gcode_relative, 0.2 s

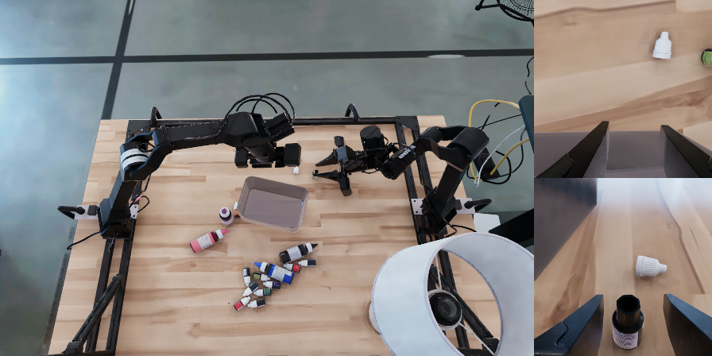R 175 -147 42, -1 93 -37, 100 1 -1, 31. L 158 -4 113, 8 -31 -95, -14 -94 30, 26. Camera -304 12 1019, 42 1 -91, -1 -100 -1

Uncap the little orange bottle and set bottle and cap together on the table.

T1 G91 G1 X7.5 Y25.7 Z19.0 A-0.5 B0.7 C2.7 S31.5
T2 G91 G1 X-23.4 Y45.3 Z8.4 A1.0 B3.7 C3.5 S25.9
